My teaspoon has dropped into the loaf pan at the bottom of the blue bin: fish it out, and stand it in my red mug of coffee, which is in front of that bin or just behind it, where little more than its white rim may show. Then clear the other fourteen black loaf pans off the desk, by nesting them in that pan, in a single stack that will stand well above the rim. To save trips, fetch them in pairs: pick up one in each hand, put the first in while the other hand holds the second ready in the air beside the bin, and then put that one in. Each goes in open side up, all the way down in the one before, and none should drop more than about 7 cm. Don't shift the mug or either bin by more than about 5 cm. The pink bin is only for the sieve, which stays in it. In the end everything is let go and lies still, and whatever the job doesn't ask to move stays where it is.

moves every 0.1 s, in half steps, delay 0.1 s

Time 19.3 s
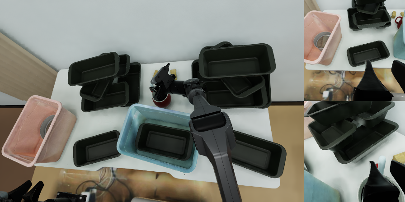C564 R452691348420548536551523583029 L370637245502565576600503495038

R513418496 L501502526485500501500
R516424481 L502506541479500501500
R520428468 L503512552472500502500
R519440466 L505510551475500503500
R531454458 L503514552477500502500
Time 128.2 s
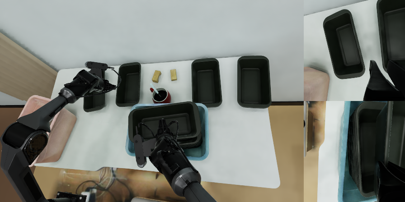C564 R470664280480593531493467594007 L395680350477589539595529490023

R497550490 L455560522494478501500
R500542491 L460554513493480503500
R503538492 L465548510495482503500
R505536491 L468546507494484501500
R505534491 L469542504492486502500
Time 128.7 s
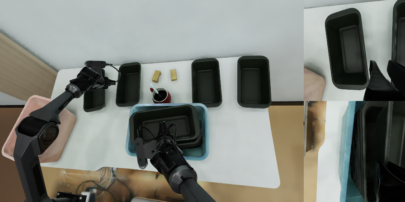C564 R469670279480593531493467594007 L390688356474589537596528500023

R505532493 L471538500493486503500
R505530493 L476536496492488502500
R507528492 L480534494494488501500
R509528491 L478534495494488501500
R508528489 L477534493494488501500
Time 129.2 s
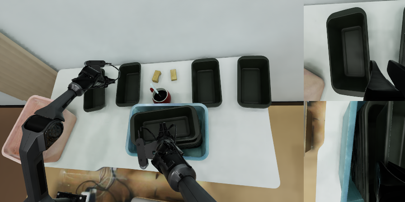C564 R469672279480593532492466594007 L387691359472589536596529505023

R507526492 L477532493492490502500
R507524492 L481528489492492502500
R507520492 L485524487492492502500
R507520492 L489522485492494502500
R507520492 L489522485492494502500
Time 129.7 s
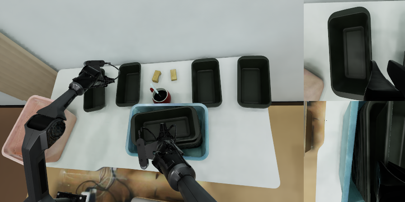C564 R469673279480593532492466594007 L386692360471589536595529507023

R507518492 L490524485492494502500
R507514492 L490524485494494501500
R506508495 L491520486494496501500
R504504498 L493512490
L495508494
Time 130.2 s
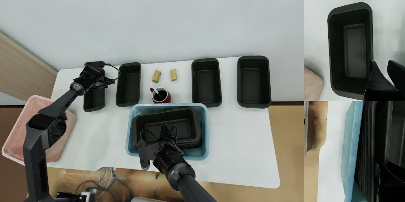C564 R469676278481593530492468594007 L385694359469589533595530508023

L497506495
L498504496
L501502497
hold
hold
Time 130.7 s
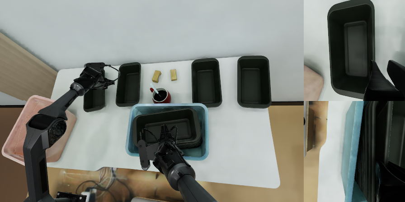C564 R469676278481593530492468594007 L384695358469590532595530508023

hold
R500500500500500500532
R499500498500500500532
R500500500500500500522
R502502499500500500505
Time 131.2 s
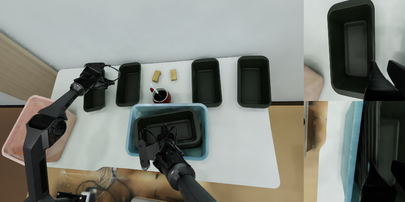C564 R469675278480593530492468594037 L384695358469590532595530508023

hold
hold
R503502496
R505474493
R506446490
R515424499500514500500
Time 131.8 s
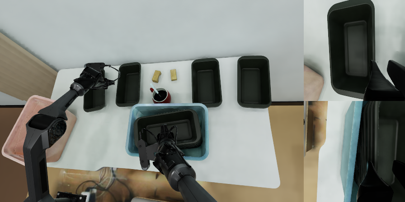C564 R470673278481593530492468594038 L384695358469590532595530508023

R519414513501528502500
R523434540501540506500
R529454560501546506500
R530472577503548505500
R529484584503550505500
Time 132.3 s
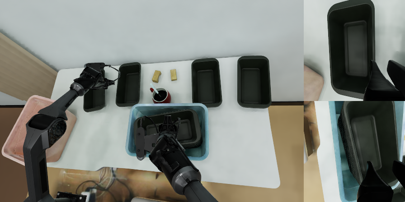C564 R474660286486592536516466593038 L384695358469590532595530508023

R521494559501534502500
R520496559499534503500
R522498569499538503500
R519498558501532502500
R520500561502534504500
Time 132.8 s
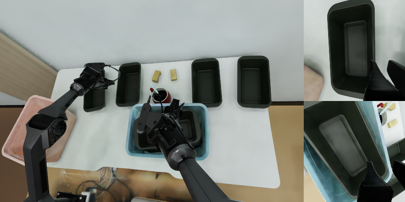C564 R478660300493591540541466585038 L384695358469590532595530508023

R524500568502538504500
R519498558501530502500
R522504560501534502500
R524508568502538504500
R521508557500532504500
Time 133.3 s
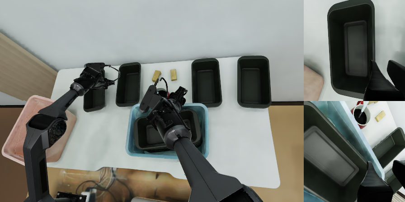C564 R481661311500591542558466574038 L384695358469590532595530508023

R521514559500534504500
R523520567502536504500
R520518555501532502500
R522526556501532502500
R524534559501536502500
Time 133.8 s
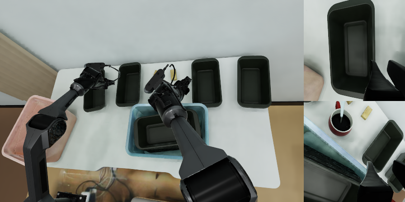C564 R485665324508590542575467557038 L384695358469590532595530508023

R521532554501532502500
R522540551501532502500
R523548553502534504500
R523550553502534504500
R522556551502534504500
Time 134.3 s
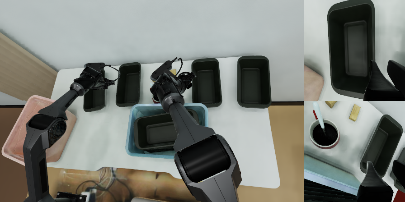C564 R488675336515590540587469538038 L384695358469590532595530508023

R522560551501532502500
R521558548501530502500
R519544535501524502500
R517536530501522502500
R515528526501518502500
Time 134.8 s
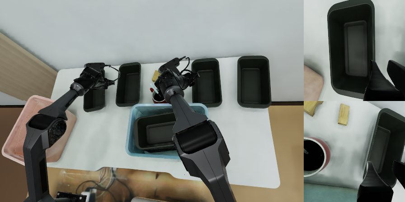C564 R491687344520590538593470521038 L384695358469590532595530508023

R512524525500516500500
R512522521500514500500
R511518515500514500500
R510514511500512500500
R510512511500510500500
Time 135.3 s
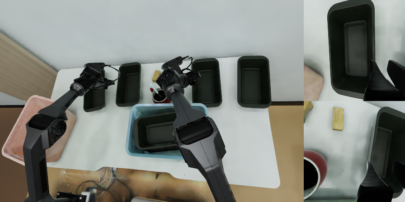C564 R492692348522590537595471513038 L384695358469590532595530508023

R510510511500508500500
R510510511500508500500
R509508509500508500500
R507504505500508500500
R506500504
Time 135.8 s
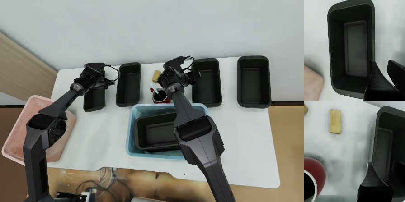C564 R493695350523590537595471509038 L384695358469590532595530508023

R505498502
R504498500
R504498500
R504498500
R504498500
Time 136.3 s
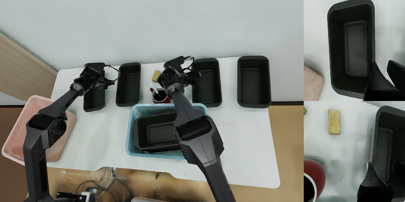C564 R493695351524590536596471508038 L384695358469590532595530508023

R504498500
hold
hold
hold
hold
R505524506500498500500 L492524506500496500515
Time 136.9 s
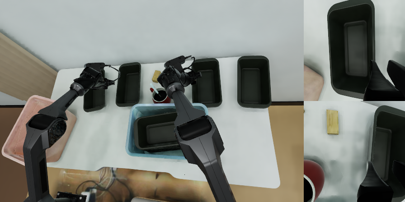C564 R494695351525590536595471507038 L384695358469590532595530508023

R510544511500496500500 L487544511500494500515
R511542508 L487544511500494500507
R509540514 L485548510
R506532517 L485542514
R505528520 L486538518
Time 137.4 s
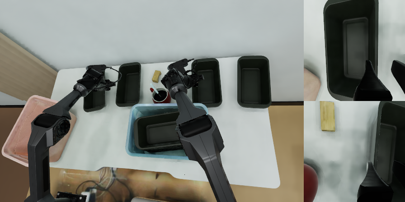C564 R496703351525591534596471507038 L382702358468590529595530510037

R504526518 L486534518
R503520516 L489530514
R502516514502494499500 L491526513
R502514514502494499500 L491522513
R502514513 L491522513
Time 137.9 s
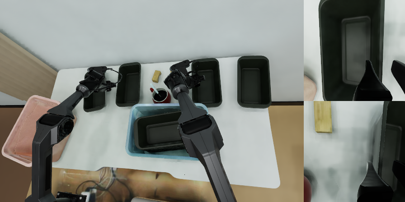C564 R498708353525591535595471507038 L380708360468590529595530511037

R502514513 L491522513
R499512512 L493520512
R498506510 L495514509
R496502506 L497510508
R495500504 L497506508
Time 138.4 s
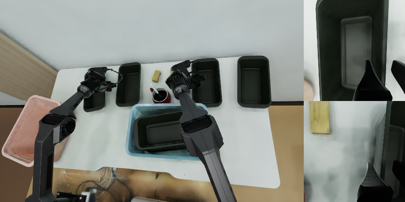C564 R499710354525590535595471508038 L380710361468590529595530512037

R495498504 L497506508
R495498504 L498508505
R495498504 L498508505
R497498504 L497506504
R497500504 L497502504
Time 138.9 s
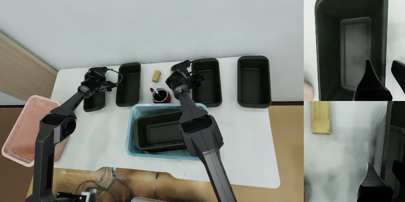C564 R498710355525590535595471508038 L380711361468590530595530511037

hold
hold
hold
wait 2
R500500500500500500462 L500500500500498500462
R500500500500500500462 L500500500500498500462
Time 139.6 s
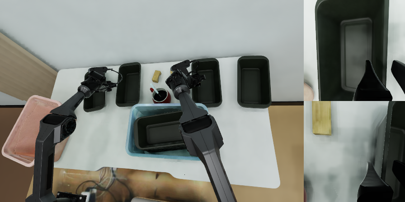C564 R498710355524590536595471509023 L379711362468590530595530511022

R500500500500500500478 L500500500500498500478
R499500498500500500494 L501502497500500500494
R498502496500500500494 L501502497500500500494
R498502496500500500494 L501502497500500500494
R497482488499490498494 L501486493500502500494
R497462479499482498494 L501470488500506500494
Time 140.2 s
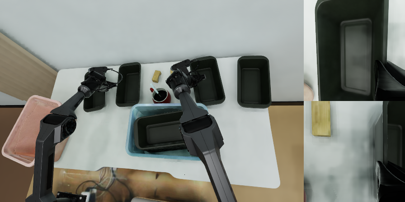C564 R498710355524590536595471510007 L379711362468590531595530511007

R494428469499470498494 L502438481500510500494
R492396469504460498494 L503408479502516499494
R487370473508454498494 L507384483504520500494
R482360477509452500494 L509376487506522499494
R485364474509452500494 L510378484506520499494
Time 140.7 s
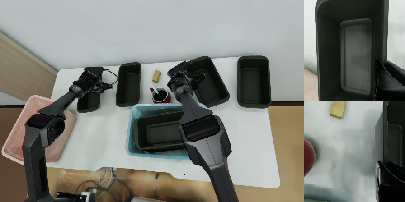C564 R496695346515591539589471535007 L379697356470590531595531502007

R488370470507452501494 L509382478504520500494
R487376464507452501494 L510384475504520498494
R484382461506450499494 L509384473502520499494
R480392454506450499494 L509384472502520499494
R475400448507450501494 L508386470502522499494
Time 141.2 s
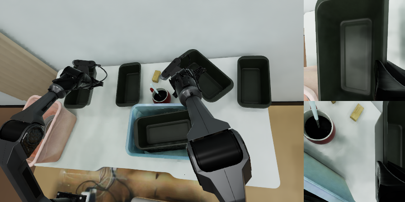C564 R494673336500591541572472563007 L380675351475590537595531490007

R473416440507454501494 L512394465502522499494
R472430436507456501494 L515402462502522499494
R476446454507468501494 L514424469500516500494
R472456451507468501494 L522434463500518500494
R466460443508466503494 L529438453500522500494
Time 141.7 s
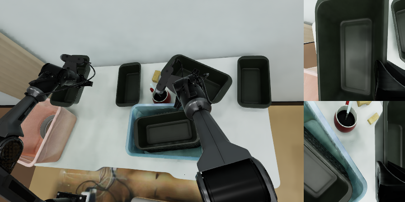C564 R490663324489591539554472580007 L380660345479590539593531479007

R464464444508468503494 L531442454502520499494
R461468441510468502494 L537448451502520499494
R461472437510468502494 L539454448504522498494
R461476437510468502494 L540460445502522499494
R460478435508468503494 L544468443504522498494
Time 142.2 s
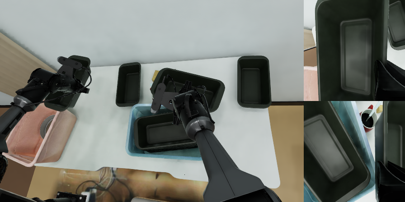C564 R484661310481591536535472590007 L385651335483590540589531467007

R459478433508468503494 L548472444504522498494
R461478432508468503494 L547476446505522497494
R460480430508468503494 L547480446505522497494
R460480430508468503494 L549482445505522497494
R461482432508468503494 L548484448506522499494
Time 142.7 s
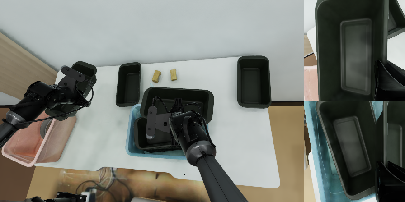C564 R477660294473591530514472595007 L393649322489591541584531455007

R462496434509470505494 L547486446506522499494
R462508439507472505494 L546486447506522499494
R465514446506474504494 L543486451507520497494
R475504467506484504494 L532484469507514497494
R483510488506492504494 L527484478507510497494
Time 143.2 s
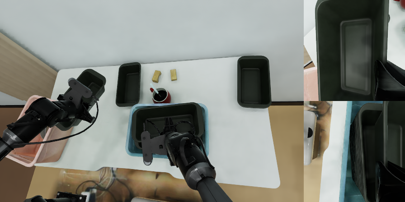C564 R471664278467591524493473596007 L401649310494590542576531443007

R488516503507498505494 L524484482505510497494
R490520507507498505494 L524486480505510497494
R492522506506498504494 L520488482505508497494
R494520505 L517488485505506497494
R495516507 L517488490505506497494
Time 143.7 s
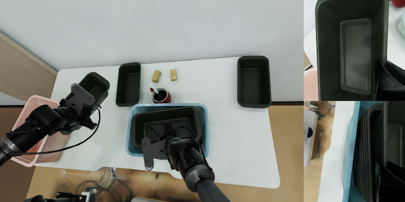C564 R470668277465590525492470595007 L404649306496590543574532440007

R495514504 L516486492505506497494
R495512504 L515486490505506497494
R495514504 L515486490505506497494
R494510505 L514488491505506497494
R496504506 L512488497505504496494
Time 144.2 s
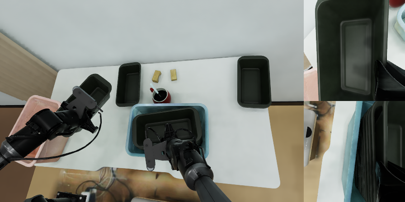C564 R470672277464590526492470595007 L406648304497590543572532439007

R496500506 L509488500505504496494
R495498504 L510488502505504496494
R497498504 L510488502505504496494
R497498504 L507488501
R497498504 L507490501
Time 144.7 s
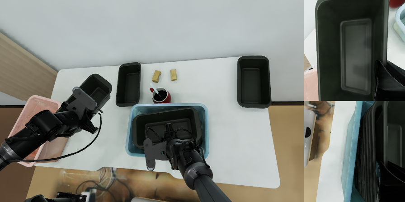C564 R470672278464590526492469595007 L406648303498590544572532439007

L506494499
L504498498
hold
hold
hold
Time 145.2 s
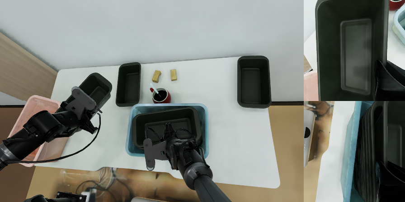C564 R469672278464589527492469595007 L407647303499589545572532438007

hold
R498500501500500500532 L507500497
R498500501500500500532 L515502495500504500494
R505472497500500500523 L530504488500510500494
R510446493497500499505 L540506485500514500494
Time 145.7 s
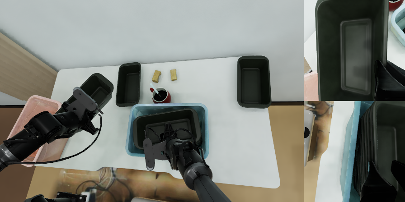C564 R469672278463589528492467594037 L409647302501589545570532436007

R531432494497510499500 L547508482499516503494
R554434496496520500500 L547510482499516503494
R560448500495524498500 L541512485499514503494
R564462518497530499500 L542510486499514503494
R567472534497538499500 L549510486501516502494
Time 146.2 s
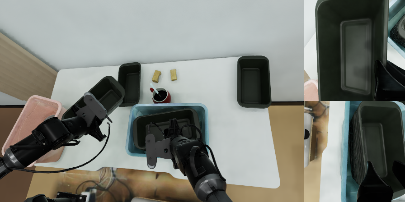C564 R476660279466589530501468595038 L418648298506589544563531429007

R555482531497530499500 L540508492501512502494
R552488539497534499500 L543506493501514502494
R556490548497538499500 L548506490501514502494
R549494541497532499500 L540506492501512502494
R550500545496532500500 L544506490502514499494
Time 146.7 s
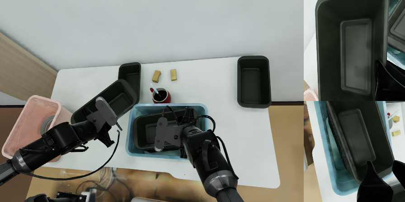C564 R487656289474588539526467591038 L428649294511590543554531422007

R554504552495536498500 L548508488503516501494
R545506543495532498500 L540506492503514501494
R548506546495534498500 L544506490501514502494
R554506552496538500500 L548506490501516502494
R548504544496532500500 L540506492501514502494
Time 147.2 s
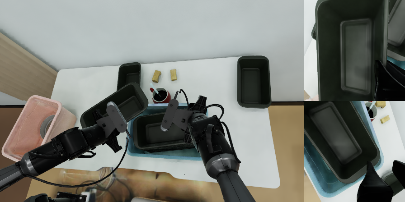C564 R495656299482589543544468584038 L436650291515590542547531417007

R550504545496534500500 L543508488501516502494
R556504551496538500500 L549508486500516500494
R547506542495534498500 L543506488500514500494
R550508545495536498500 L547508486500514500494
R557512550495538498500 L552508484500516500494
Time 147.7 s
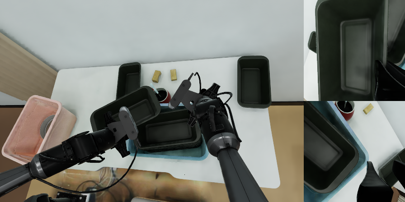C564 R504656310493589546564469570038 L445652287519590540537531412007

R551510542496532500500 L545508487500514500494
R554516543496534500500 L547506486500514500494
R556520548496538500500 L550508485500516500494
R549520538496534500500 L543506488500514500494
R552526539496536497500 L546508485500514500494
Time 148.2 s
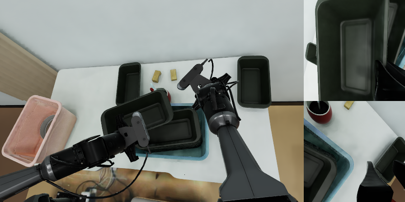C564 R513659321503589545579470553038 L454653284524590537526531409007

R557532544496538497500 L549508483499514498494
R552530539496534497500 L544506486499512498494
R554538538497534499500 L544506486500514500494
R557546539496536500500 L547508486500514500494
R554546538496534500500 L545508487500514500494
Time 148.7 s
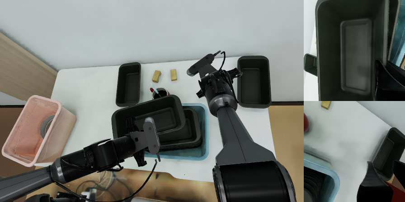C564 R520665330512589543588471537038 L461654281527590535519531407007

R555552536497534499500 L540518487500512500494
R555556536496534497500 L535524490500510500494
R558562537496536497500 L535530490499510498494
R544542523496526497500 L526522494499508498494
R543542521497526499500 L517526498
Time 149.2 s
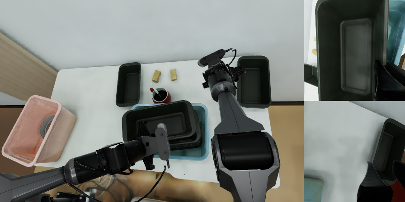C564 R529677339520590539594472517038 L468658278530590532510531405007

R546548527499528498500 L511532499
R550554531499532498500 L509538500
R545544520496526497500 L504536500
R541536516496522497500 L501532502
R537528513496520497500 L501526502
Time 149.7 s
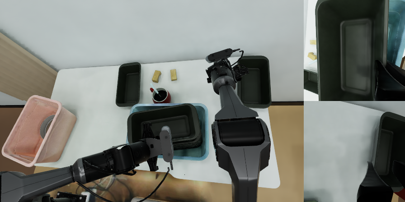C564 R536688346526590535596472500038 L470664277531590531509530405007

R535526512496518497500 L502524504
R532522507496516497500 L502522504
R529518504496514497500 L501520502
R526514503496512497500 L499518503
R525512501498512496500 L499516503
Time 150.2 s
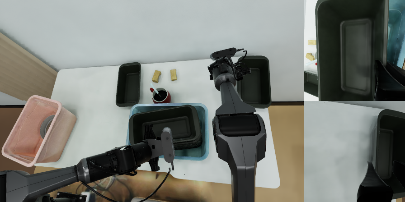C564 R539692349529590532596472492038 L470667277532590531509530405007

R524512500496512497500 L499516503
R524512500496512497500 L499516503
R524510500496510497500 L499516503
R521508497496508497500 L499512503
R517504494496506497500 L499510503
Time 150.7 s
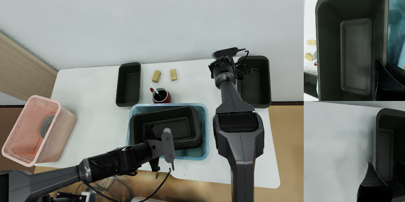C564 R541695351530590531595472489038 L470668277532590531509530405007

R514500493498506496500 L499508503
R514500491498506496500 L499508503
R514498493498506496500 L499508503
R512500492 L499506503
R510500493 L499504503
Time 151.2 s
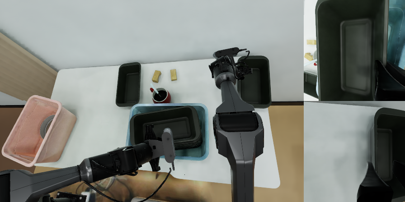C564 R542695350531590530595471486038 L470669278531590531509530405007

R505500497
hold
hold
hold
L499500503500500500531
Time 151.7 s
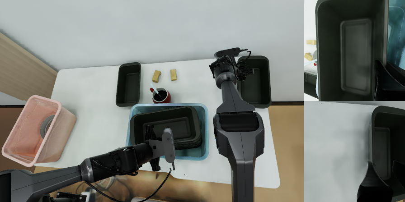C564 R543695350532590529595471486038 L470669278531590531509530405007

L499500503500500500531
L498500501501500502522
hold
hold
hold
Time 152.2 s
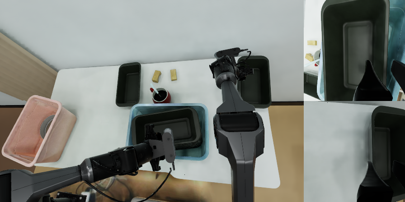C564 R543695350532590529595471486038 L470669278532589532508531405037

hold
L494476496
L489448492
L456428497497490495500
L428418501495484489500
